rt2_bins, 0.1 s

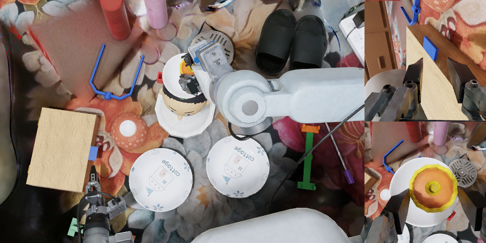R 449 -42 389, 50 15 -85, 30 -95 1, 56. L 321 265 84, 88 -7 -46, -46 4 -89, 29. Camera 118 64 1436, 21 -5 -98, -24 -97 0

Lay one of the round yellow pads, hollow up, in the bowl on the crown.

0 129 128 120 128 130 126 217 128 128 128 128 128 128 179
